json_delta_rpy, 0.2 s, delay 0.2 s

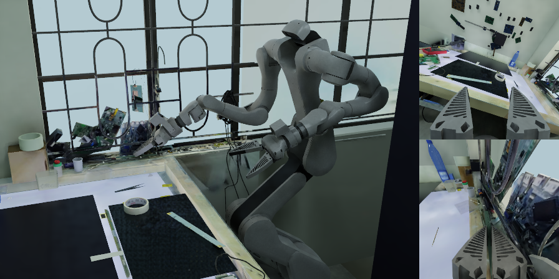R 617 -323 34, 78 -22 -59, -27 -96 0, 10. L 353 257 173, 92 -1 -38, 12 -94 32, 119. Camera 955 1633 814, -31 -89 -34, -94 33 0

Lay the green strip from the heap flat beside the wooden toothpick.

{"right": {"position": {"x": 0.0, "y": -0.4, "z": 0.0}, "grip": 0.04}}
